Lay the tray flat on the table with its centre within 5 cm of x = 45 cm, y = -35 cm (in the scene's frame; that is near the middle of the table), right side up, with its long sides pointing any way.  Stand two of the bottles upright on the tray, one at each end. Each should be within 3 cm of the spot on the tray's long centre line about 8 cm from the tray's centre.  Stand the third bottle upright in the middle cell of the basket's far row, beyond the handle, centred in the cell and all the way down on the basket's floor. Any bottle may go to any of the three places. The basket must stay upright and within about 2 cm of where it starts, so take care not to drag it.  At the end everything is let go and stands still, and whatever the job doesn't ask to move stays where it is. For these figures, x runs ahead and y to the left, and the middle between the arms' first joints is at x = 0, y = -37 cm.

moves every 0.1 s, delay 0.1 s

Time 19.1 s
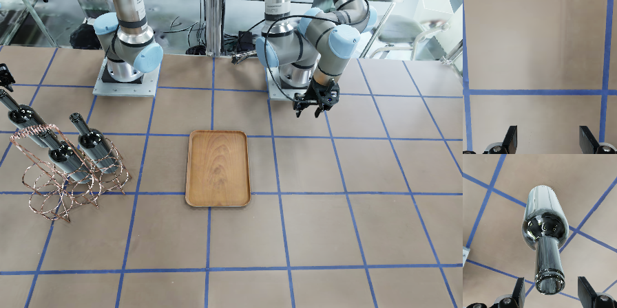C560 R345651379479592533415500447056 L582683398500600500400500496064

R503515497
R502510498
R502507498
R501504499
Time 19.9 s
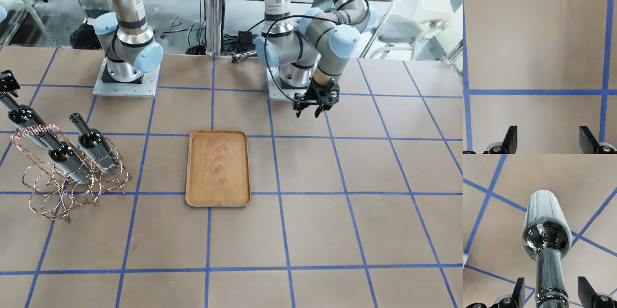C560 R345655379479592533415500447056 L582683398500600500400500496064

hold
R500501500500500500460
R500500500500500500470
R500494500500500500470
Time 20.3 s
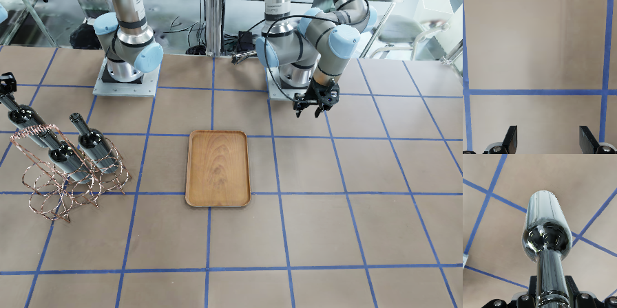C560 R346655379479592533415500447031 L582683398500600500400500496064

R500488500500500500470
R500482500
R499477500
R499474500
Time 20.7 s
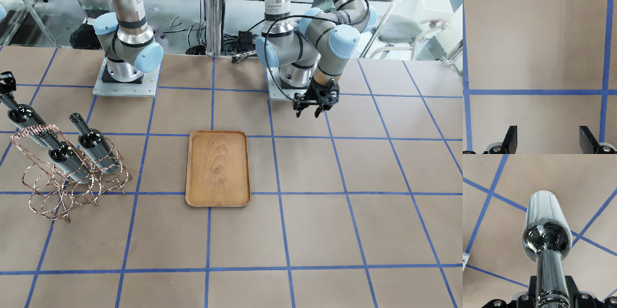C560 R346653379480592533415500447031 L582683398500600500400500496064

R499477500
R499482500
R499488500
R499492500
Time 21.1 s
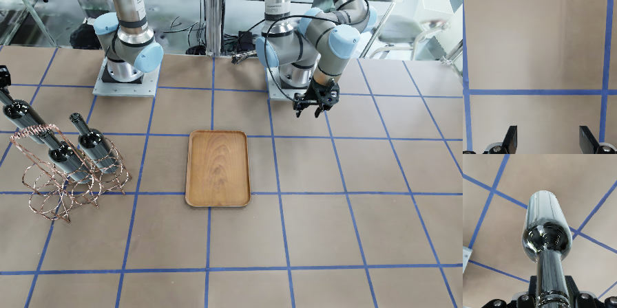C560 R346649379480592533415500447031 L582683398500600500400500496064

R499495500
R499496500
R499497500
R499497500
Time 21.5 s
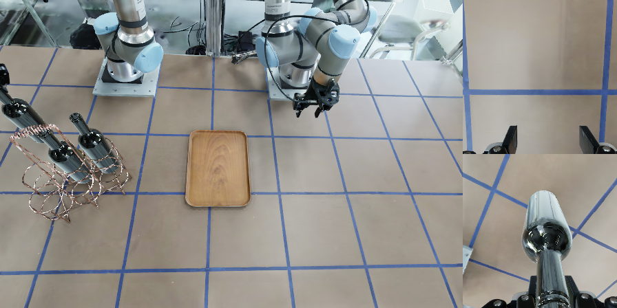C560 R346648379480592533415500447031 L582683398500600500400500496064

R499498500
hold
hold
hold
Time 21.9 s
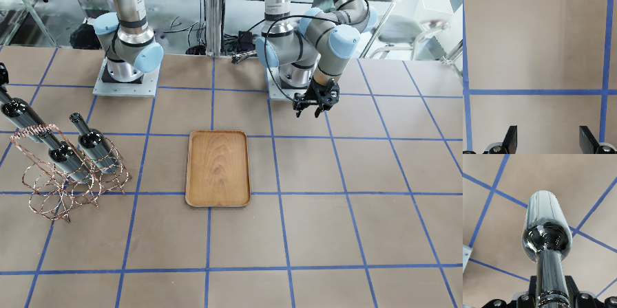C560 R345647379479592533415500447031 L582683398500600500400500496064

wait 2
R500497495
R497486479499500499490
R495472458497500498490
R495457435496499497490
R496445417494499497490
R500439407494499496490
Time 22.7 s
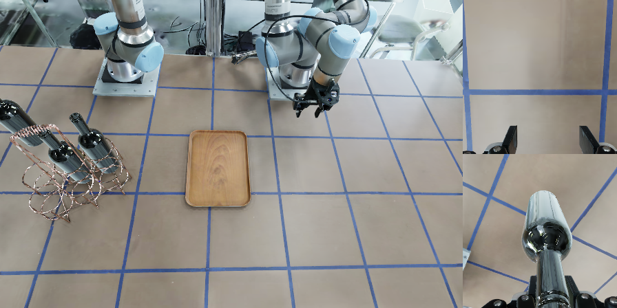C560 R344639368480593531415500447031 L582683398500600500400500496064

R504440406494499496490
R508447416495499496490
R509459434496499497490
R508473456497499497490
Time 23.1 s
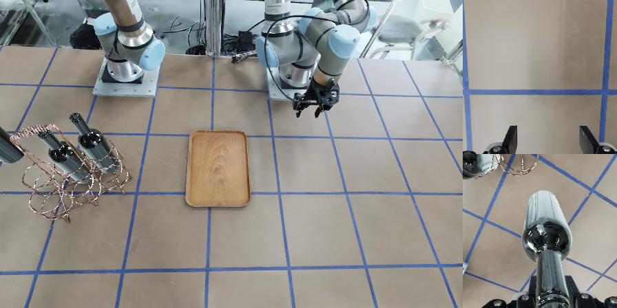C560 R345625346483595526416500446031 L582683398500600500400500496064

R505485474
R503493486
R502498493
R502500497
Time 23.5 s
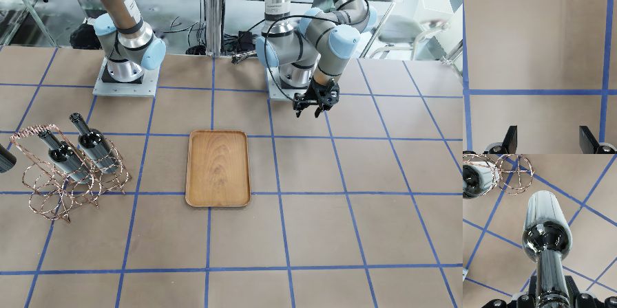C560 R346621340484596524416500445031 L582683398500600500400500496064

R501501498
hold
hold
R512500490
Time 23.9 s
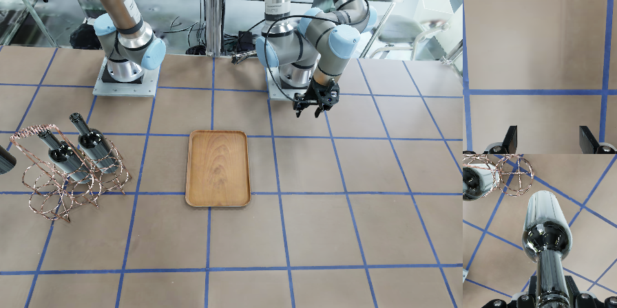C560 R346621340485596524416500445031 L582683398500600500400500496064

R544498465499500500490
R587497437498500499490
R629496417497500499490
R613497430
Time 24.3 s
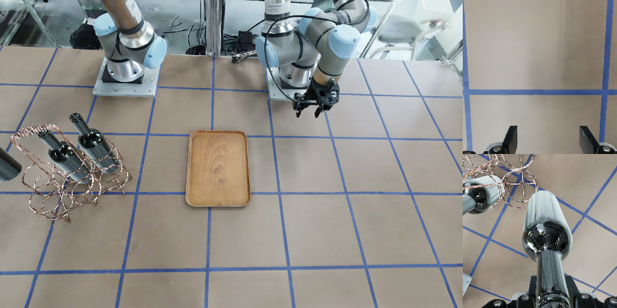C560 R359621330485596523416500445031 L582683398500600500400500496064

R625499435
R607500452498500499490
R579500468
R551500481
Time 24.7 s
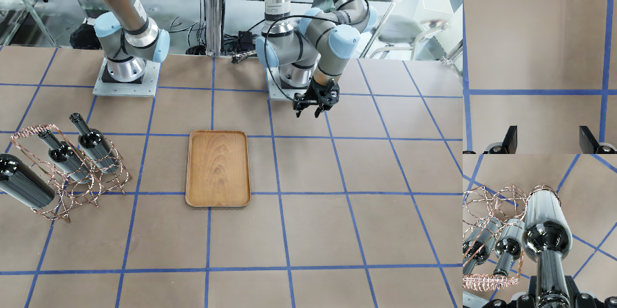C560 R387621315486597521416500445031 L582683398500600500400500496064

R528500490
R513500496
R506500498
hold
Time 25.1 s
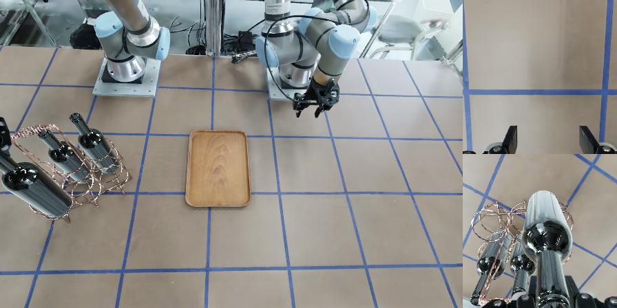C560 R394621313486597521416500445031 L582683398500600500400500496064

hold
R498500501
R497500501
R497500501
R497500501
R498500501
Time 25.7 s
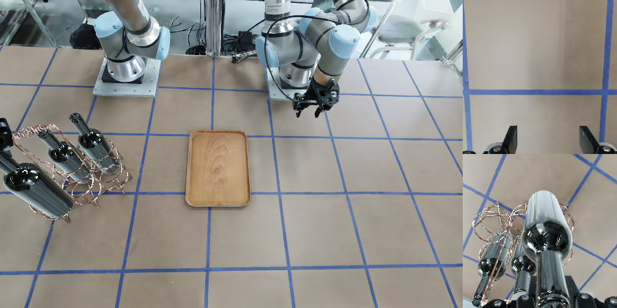C560 R395621313486597521416500445031 L582683398500600500400500496064

hold
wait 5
R505501504501500500490
R509502508502500501490
R513503512503500502490
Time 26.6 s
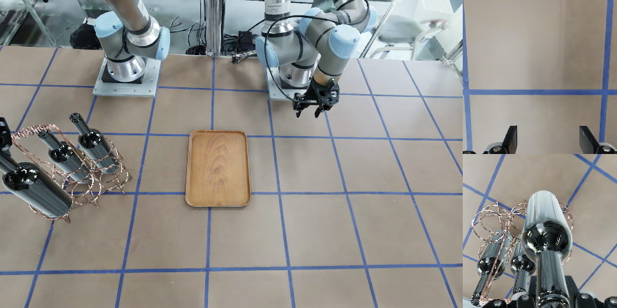C560 R395621313486597521416500445031 L582683398500600500400500496064

R516504515504500502490
R517504517504500502490
R517504517504500502490
R515503520505500503490
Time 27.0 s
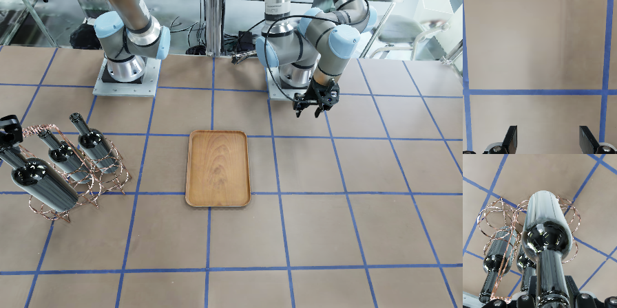C560 R398622317484596524416500445031 L582683398500600500400500496064

R512503521506500504490
R509503523507500504490
R507503524508500505490
R505502520507500504490
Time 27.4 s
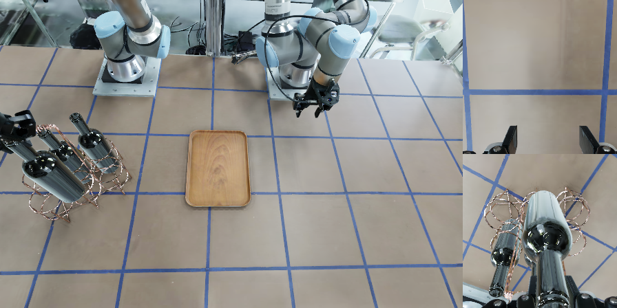C560 R401622322481594528416500445031 L582683398500600500400500496064

R504504514505500503490
R502507509503500502490
R501512505
R501517503
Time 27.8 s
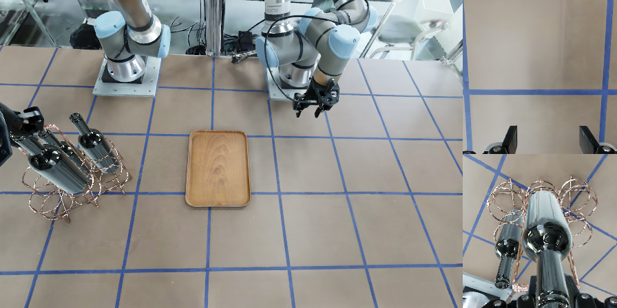C560 R402624325479592532416500445031 L582683398500600500400500496064

R501521501
R501523501
R500524500
R500525500
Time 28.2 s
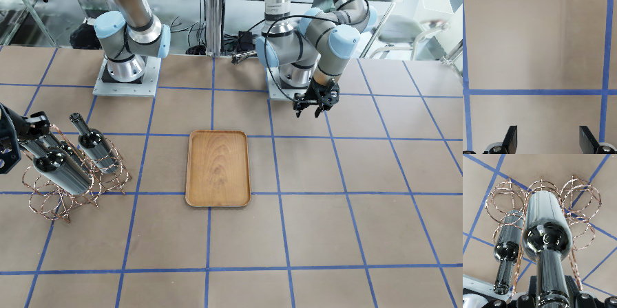C560 R402628325479592532416500445031 L582683398500600500400500496064

R500521500
R500521500
R500521500
R500523500
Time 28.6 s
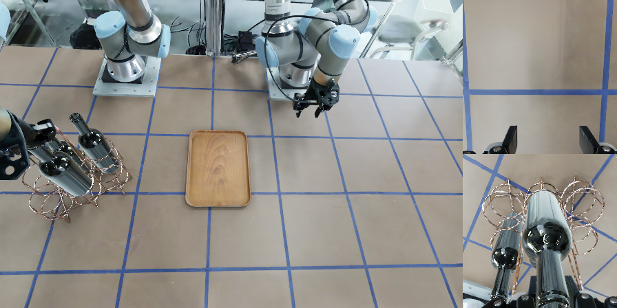C560 R402634325479592532416500445031 L582683398500600500400500496064

R500524500
R500525501
R500525501
R500522501
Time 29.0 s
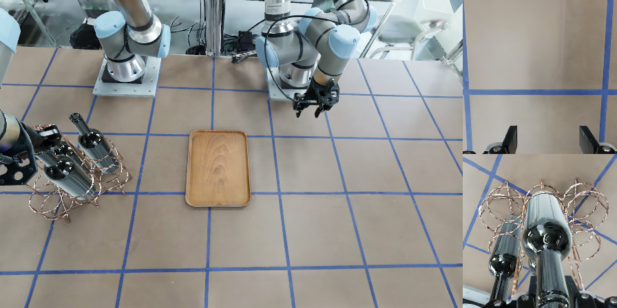C560 R402639325479592532416500445031 L582683398500600500400500496064

R500522500
R500522500
R500524500
R500525500
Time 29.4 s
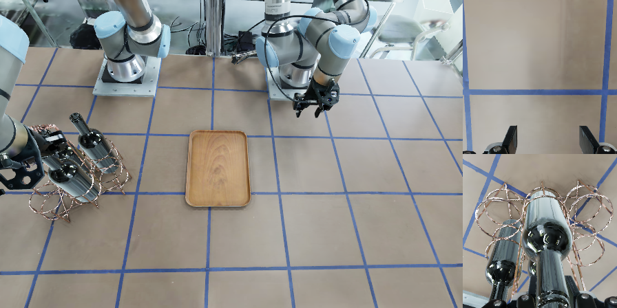C560 R402644325479592532416500445031 L582683398500600500400500496064

R500526500
R500527500
R500523500
R500518500
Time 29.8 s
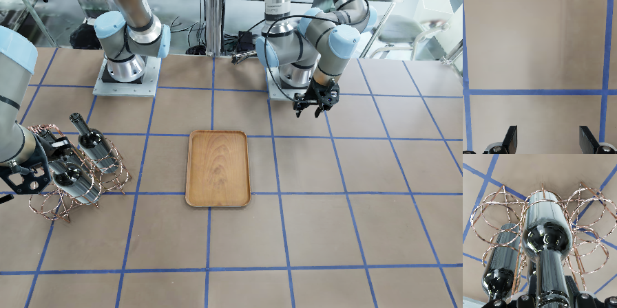C560 R402650325479592532416500445031 L582683398500600500400500496064

R500513500
R500509500
R500507500
R500506500
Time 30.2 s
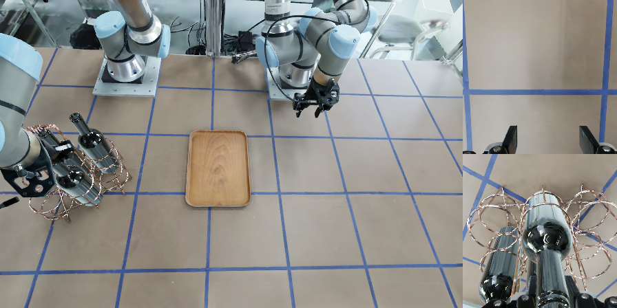C560 R402652325479592532416500445031 L582683398500600500400500496064

R500506500
R500506500500500500534
R500506500500500500534
R500505500500500500534
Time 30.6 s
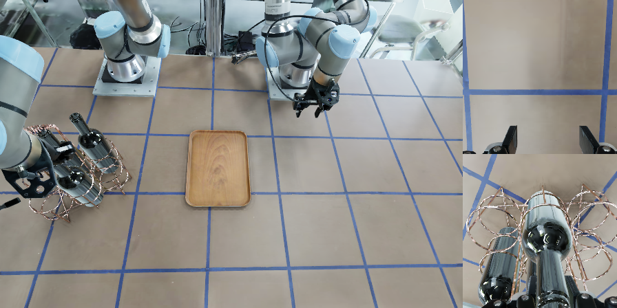C560 R402653325479592532416500445031 L582683398500600500400500496064

R500504501501500500534
R501497499501500500528
R502491497501500500511
R503485495
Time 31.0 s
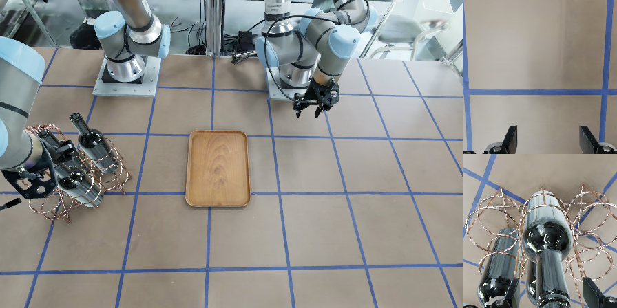C560 R402653325479592532416500445065 L582683398500600500400500496064

R504481494
R504483494
R504483494
R505482494
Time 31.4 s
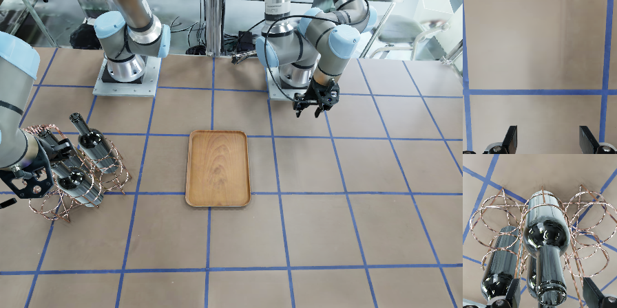C560 R403649324479592532416500445065 L582683398500600500400500496064

R505480494
R505479493
R504482494
R503488496
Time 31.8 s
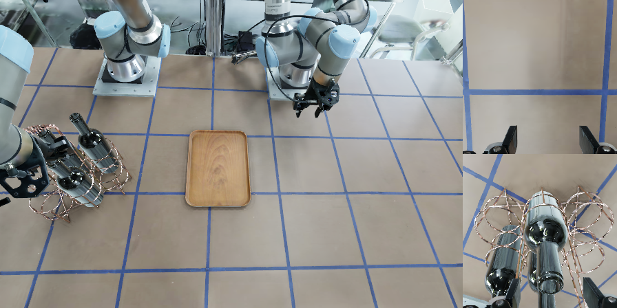C560 R404644322479592532416500445065 L582683398500600500400500496064

R502493497
R502497499
hold
hold
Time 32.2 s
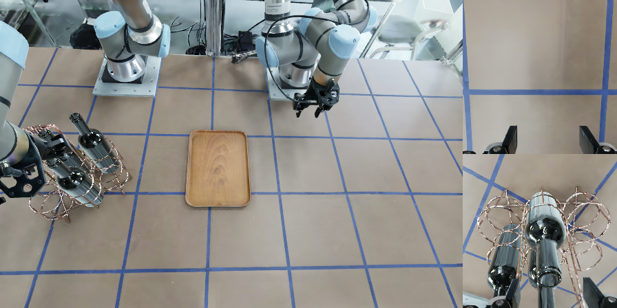C560 R404642322479592532416500445065 L582683398500600500400500496064

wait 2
R506498504498502499500
R520491516492508497500
R539482532484516495500
R558474549477524492500
R569472562474530489500
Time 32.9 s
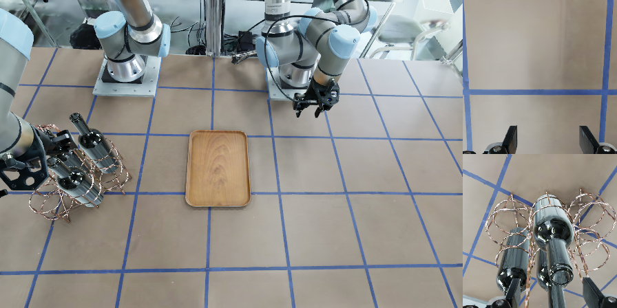C560 R410640326484595527412498452065 L582683398500600500400500496064

R570474565474530488500
R559481556479525489500
R541488540486517492500
R525493525491510495500
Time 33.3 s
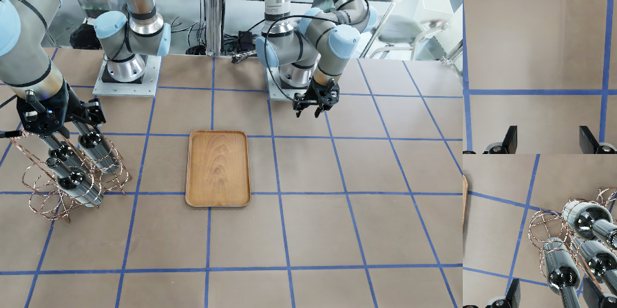C560 R426634341497600509403500474065 L582683398500600500400500496064

R513496513495505497500
R506498507497503498500
R502499503
hold
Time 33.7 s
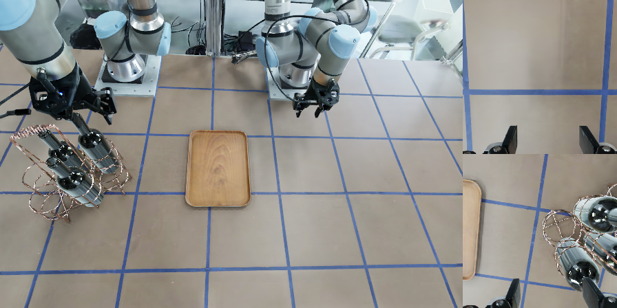C560 R429633344500600505402501479065 L582683398500600500400500496064

hold
hold
hold
R491502503500501500500
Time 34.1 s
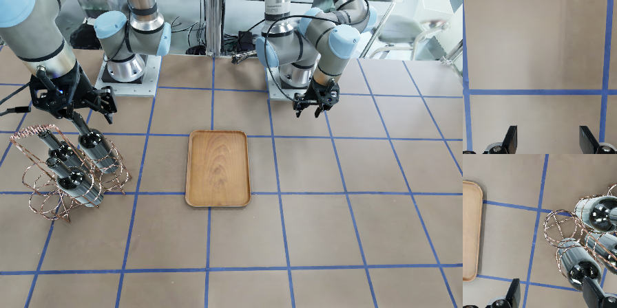C560 R429633344501600505402502479065 L582683398500600500400500496064

R471508513497504498500
R447517527494508496500
R429526541490512495500
R425531548488514495500
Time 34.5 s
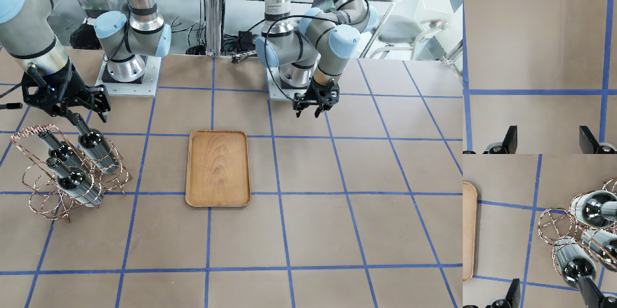C560 R421635348503600502401503484065 L582683398500600500400500496064

R436530545489512496500
R456523533492509498500
R474515521495505499500
R487508511498503500500
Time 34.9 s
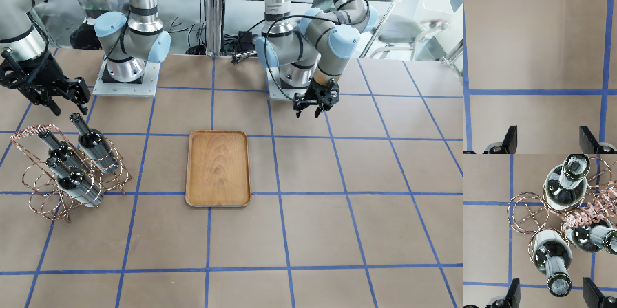C560 R406642358506600493400505493065 L582683398500600500400500496064

R494504505
R498502502
hold
hold
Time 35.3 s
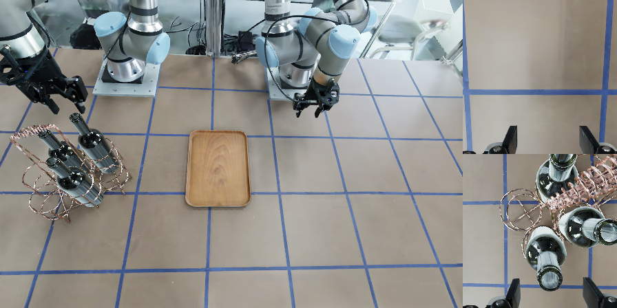C560 R405643359506599492400505494065 L582683398500600500400500496064

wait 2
R500506500500499500492
R501512499500499499492
R501517499499499499492
R501521499
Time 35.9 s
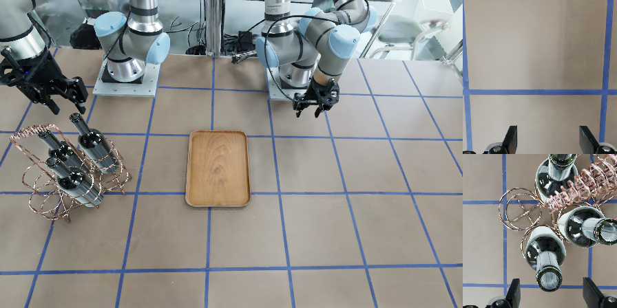C560 R405644359506600492400505494059 L582683398500600500400500496064

R501523499
R501525499
R502525499
R502522500
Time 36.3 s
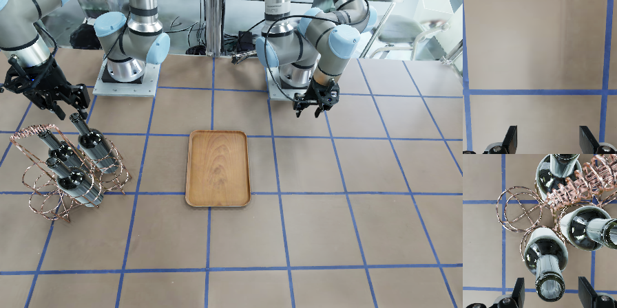C560 R405650359506599491400505493057 L582683398500600500400500496064

R502516500
R501510500
R501505500
R501503500
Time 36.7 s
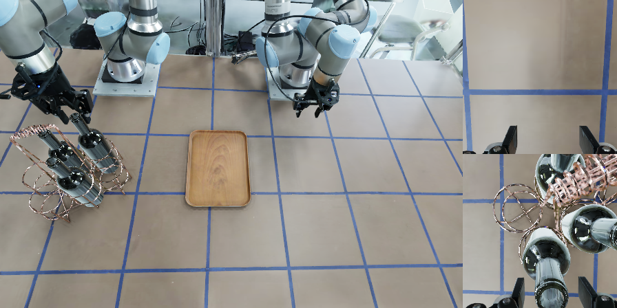C560 R405653359506599491400505493057 L582683398500600500400500496064

R501502500500500500460
R501502500500500500460
R501502500500500500460
hold
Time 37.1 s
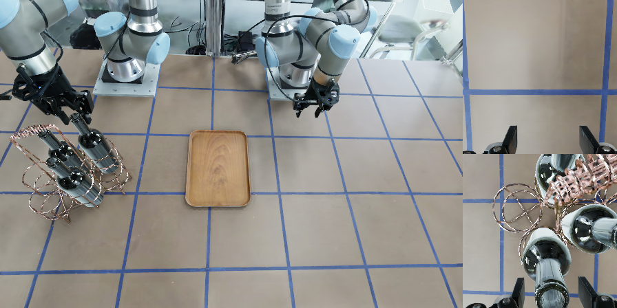C560 R405654359506599491400505493043 L582683398500600500400500496064

R500500500500500500460
R500500500500500500470
R502495497502500501470
R504490495503500502470
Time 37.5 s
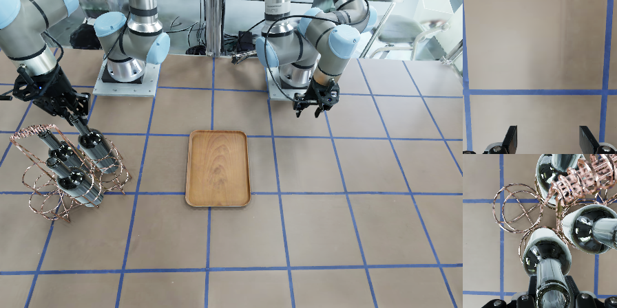C560 R405654359506599491400505493031 L582683398500600500400500496064

R506485493505500503490
R506481490506500504490
R507479490506500505490
R507478489507500505490
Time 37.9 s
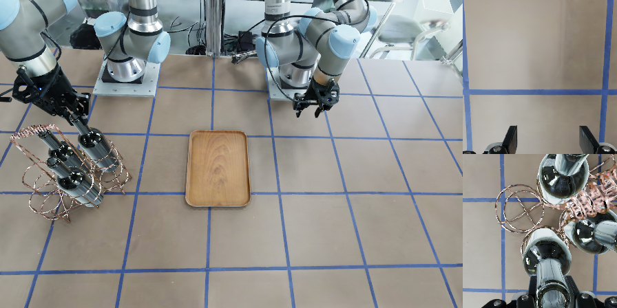C560 R407651357504600495400503494031 L582683398500600500400500496064

R506483491505500504490
R504481494504500503490
R502480496
R501477498
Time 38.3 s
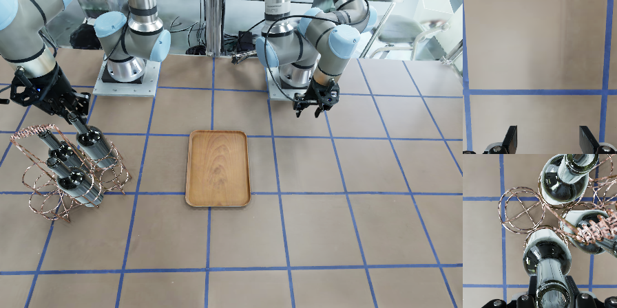C560 R408647355500600500400500494031 L582683398500600500400500496064

R500475499
R500474499
R499473499
R499473499
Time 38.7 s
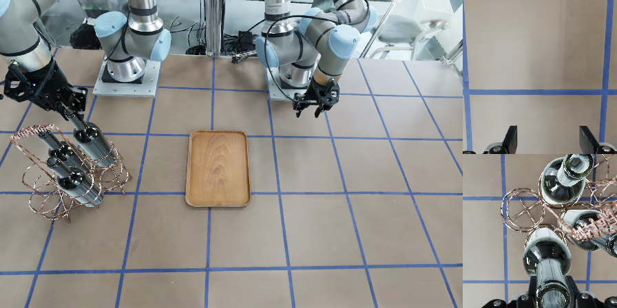C560 R408641355500600501400500494031 L582683398500600500400500496064

R499473500
R499473500
R499473500
R499472500
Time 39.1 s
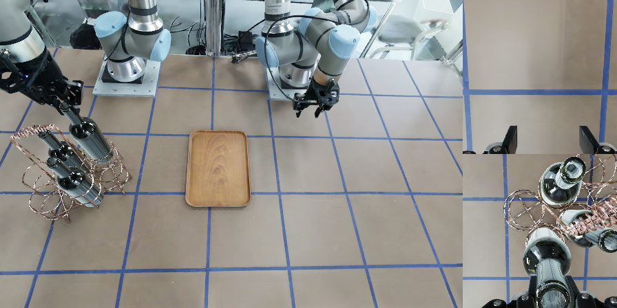C560 R408636355500600501400500494031 L582683398500600500400500496064

R499472500
R499472500
R499472500
R499472500
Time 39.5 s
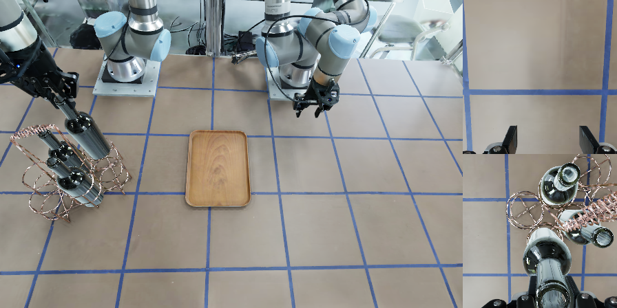C560 R408630355500600501400500494031 L582683398500600500400500496064

R499473500
R499473500
R499473500
R499473500
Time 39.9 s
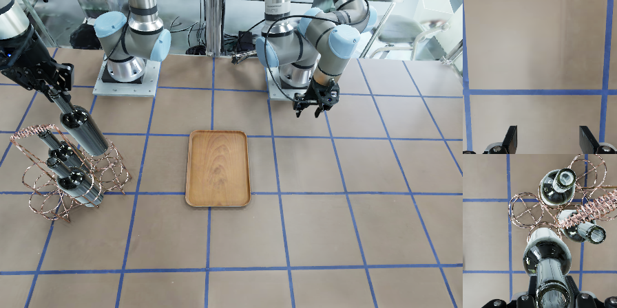C560 R408624355500600501400500494031 L582683398500600500400500496064

R499473500
R499473500
R499473500
R499473500
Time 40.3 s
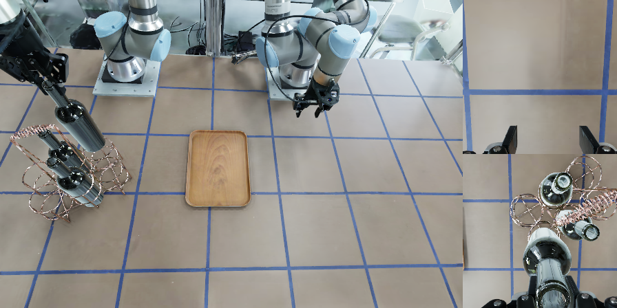C560 R408618355500600500400500494031 L582683398500600500400500496064

R499473500
R500479500
R500485500
R500491500
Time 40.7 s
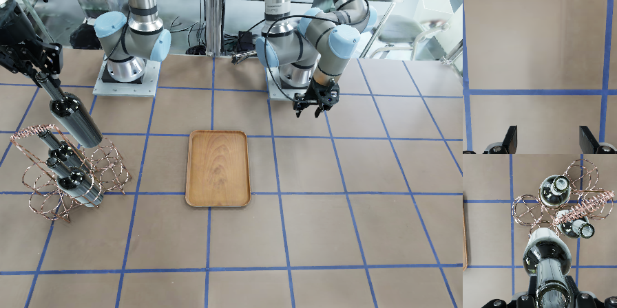C560 R408612355500600500400500494031 L582683398500600500400500496064

R499495500
R499497500
R499498500
hold
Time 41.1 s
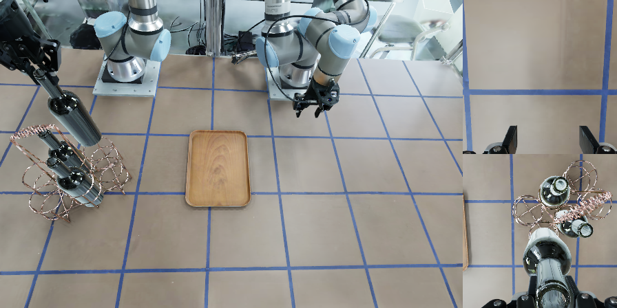C560 R408611355500600500400500494031 L582683398500600500400500496064

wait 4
R506503498
R523509494500499500490
R548519489500497500490
R579532487500494500490
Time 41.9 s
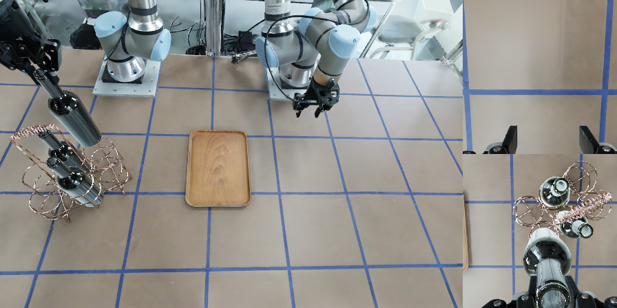C560 R411612354500600500400500493031 L582683398500600500400500496064

R611543489500492500490
R595537492500493500490
R615545501500492500490
R632551513500491500490
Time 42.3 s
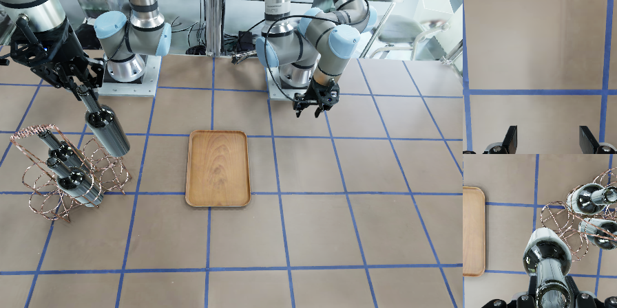C560 R434621351500600500401500487031 L582683398500600500400500496064

R609542514500492500490
R625549528500491500490
R592536525500494500490
R606542538500493500490
